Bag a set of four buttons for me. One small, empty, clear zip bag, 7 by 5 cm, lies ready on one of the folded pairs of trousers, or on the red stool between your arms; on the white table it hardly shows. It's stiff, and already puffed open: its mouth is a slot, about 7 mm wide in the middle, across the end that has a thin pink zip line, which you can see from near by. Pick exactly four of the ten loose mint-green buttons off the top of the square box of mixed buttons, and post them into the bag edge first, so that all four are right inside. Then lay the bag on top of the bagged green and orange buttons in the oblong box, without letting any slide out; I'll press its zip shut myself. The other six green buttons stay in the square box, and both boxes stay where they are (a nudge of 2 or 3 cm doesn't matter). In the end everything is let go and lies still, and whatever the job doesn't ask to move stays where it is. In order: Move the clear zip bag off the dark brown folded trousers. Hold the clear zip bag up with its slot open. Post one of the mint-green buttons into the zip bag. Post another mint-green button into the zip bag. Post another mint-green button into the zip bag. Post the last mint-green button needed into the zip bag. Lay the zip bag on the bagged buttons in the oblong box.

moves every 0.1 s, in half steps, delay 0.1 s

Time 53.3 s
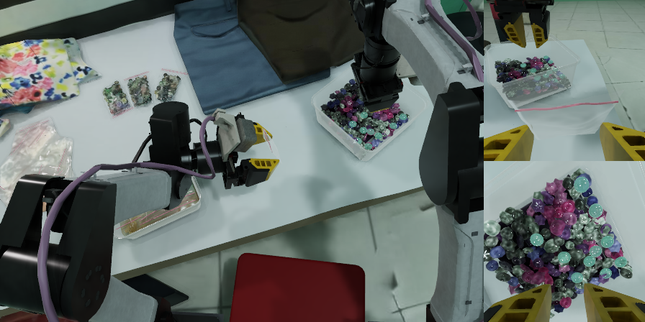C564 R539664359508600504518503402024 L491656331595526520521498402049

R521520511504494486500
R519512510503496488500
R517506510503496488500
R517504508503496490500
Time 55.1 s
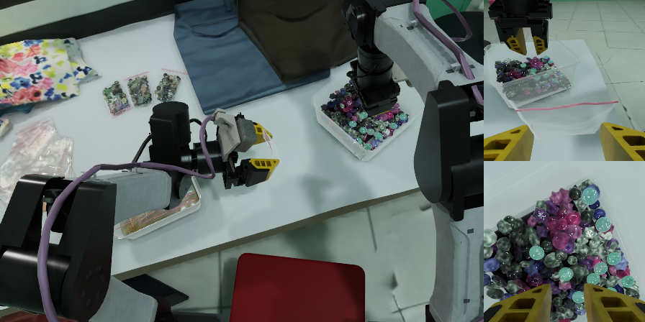C564 R539670360515599505524502403024 L491656331595526520521498402049

R488534503502506500500
R489526505504506500500
R489522507504506500500
R491518505504504500500
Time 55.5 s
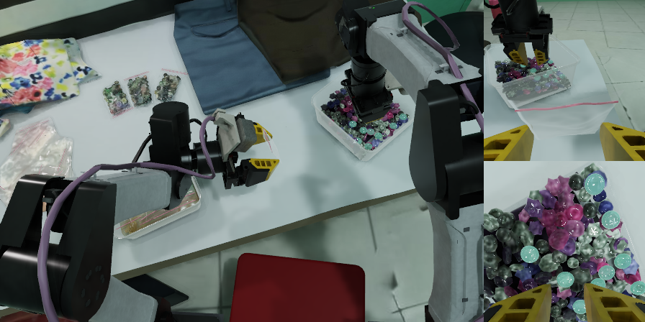C564 R538674360515599505523501403024 L491656331595526520521498402049

R492518503
R494518501
R494514503
R496512504
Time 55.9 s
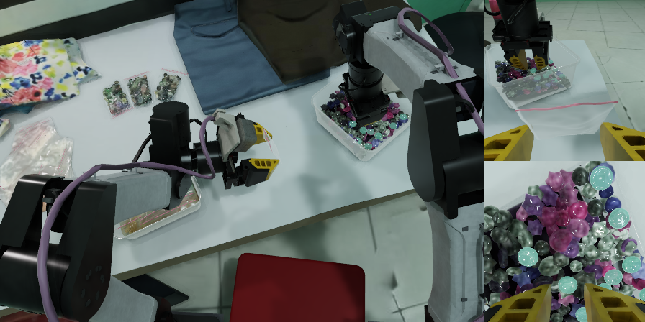C564 R538677360515599506523502403024 L491656331595526520521498402049

R496510502
R496506500
R496504500
R496502500
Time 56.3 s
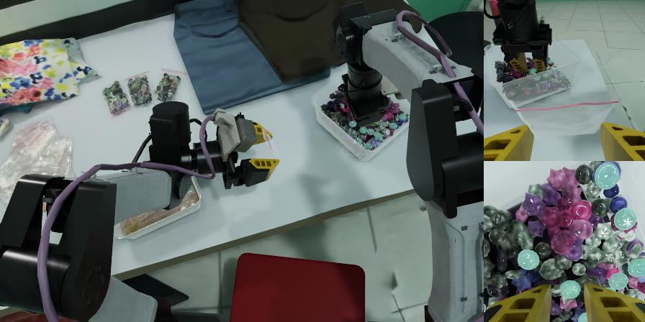C564 R538678361515599506523503403024 L491656331595526520521498402049

hold
R496502498
hold
hold
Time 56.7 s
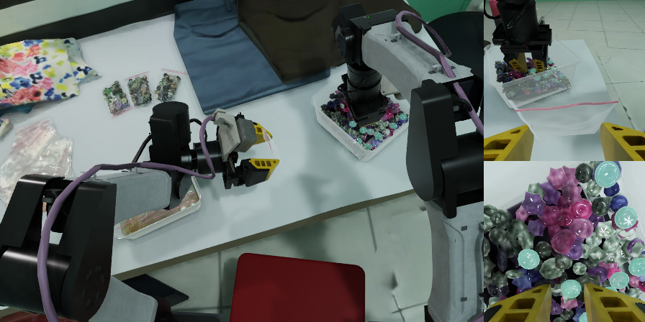C564 R537678360515599506522503402024 L491656331595526520521498402049

hold
hold
hold
R500500500500500502495
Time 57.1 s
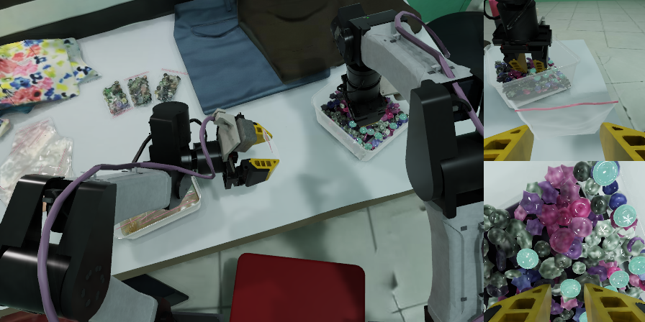C564 R537678360515599506521503402024 L491656331595526520521498402049

R500500500500500502495
R500500500500500502494
R500500500500500502494
R500500500500500502494
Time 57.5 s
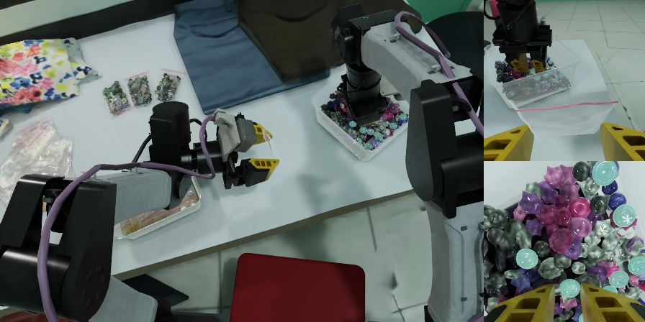C564 R537678360515599506521503402016 L491656331595526520521498402049

R500500500500500502494
R500500500500500502495
R500500500500500502495
R500500500500500502495
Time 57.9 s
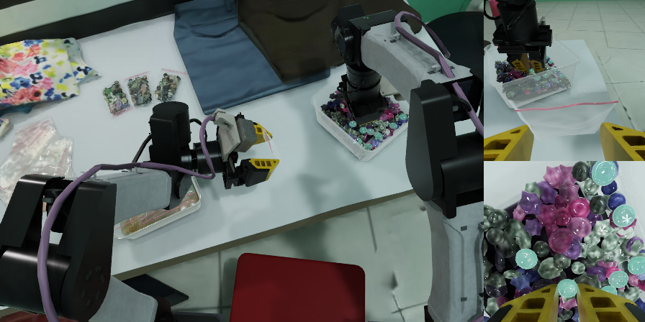C564 R537678360515599506521503402013 L491656331595526520521498402049

R498500500500500502507
R494474499499504510500
R492450497500508520500
R485424492498514532500
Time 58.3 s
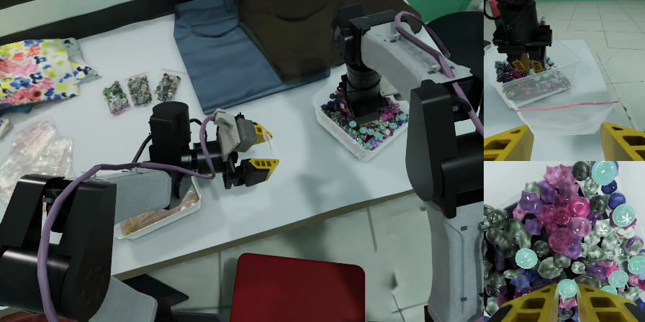C564 R536678360511599505521502402013 L491656331595526520521498402049

R483402492499518540500
R476384485503518547500
R464374478504516551500
R451370468504514553500
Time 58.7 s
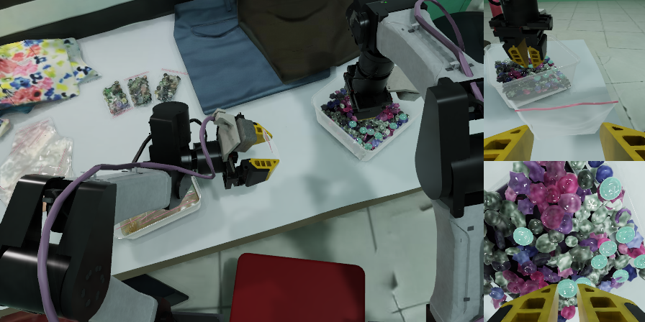C564 R534670358491600501512502401013 L491656331595526520521498402049

R444376465504512555500
R438386461504510555500
R437392456502510555500
R435402450499508556500
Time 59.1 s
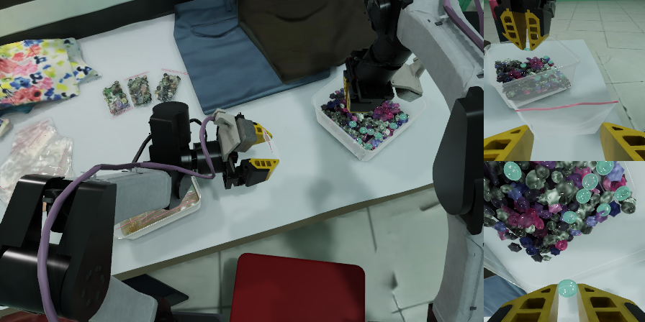C564 R525657353467594503506505400013 L491656331595526520521498402049

R431406450499506556500
R429410449499502558500
R427410453501500559500
R425410455503498559500
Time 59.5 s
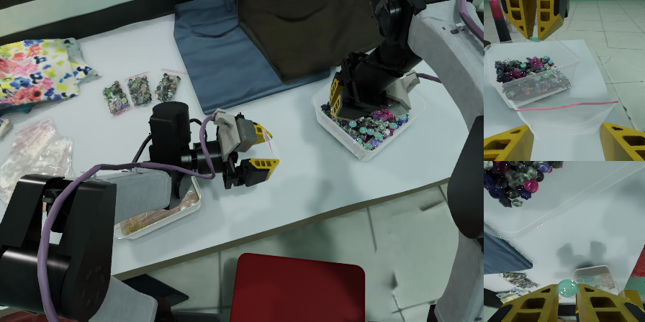C564 R516649345444583499503501400013 L491656331595526520521498402049

R421410454503496559500
R419412456503494559500
R415412456503490559500
R435426468505492545500
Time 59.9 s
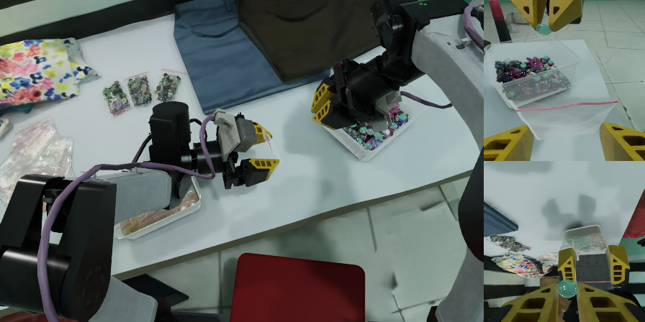C564 R506642338425566496504498400013 L491656331595526520521498402049

R441432471503490543500
R447436474504490539500
R455442475504490533500
R454448477504490531500
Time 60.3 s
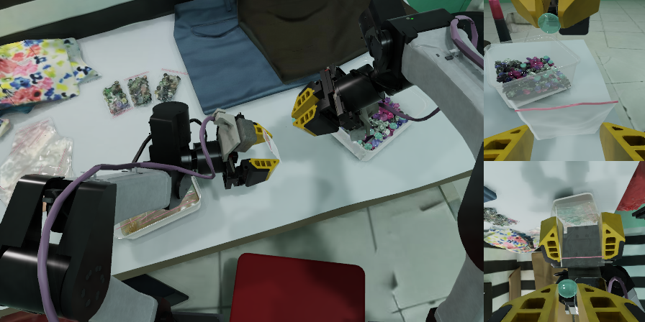C564 R499640335416553491509496400013 L491656331595526520521498402049

R458454479504490531500
R468458482505492525500
R471464487506494519500
R475468491508494515500
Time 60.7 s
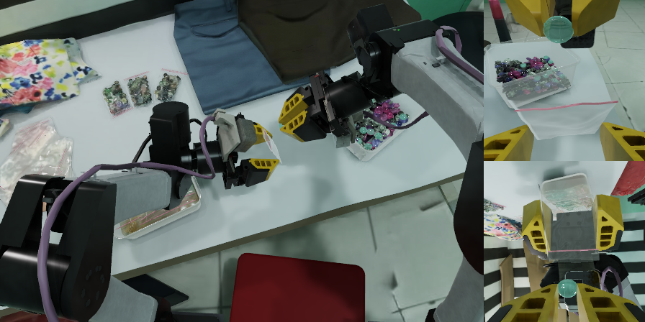C564 R494639333412545488512497401013 L491656331595526520521498402049

R475472491507494511500
R477474489507494509500
R479480491505494509500
R481484492505494509500
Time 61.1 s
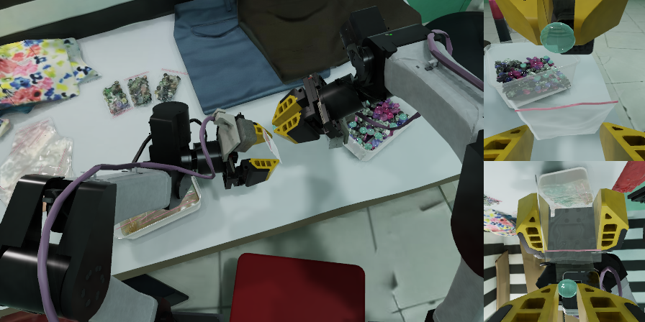C564 R492639332411544486515498401013 L491656331595526520521498402049

R485486492503496506500
R487486494503496506500
R491484495501496506500
R492482497501498506500
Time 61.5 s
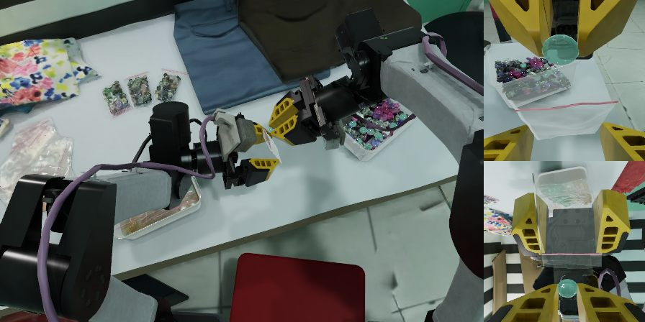C564 R491640332411544486516499401013 L491656331595526520521498402049

R493482495501498506500
R493482495501498506500
R493482495501498506500
R493482495
R494484497
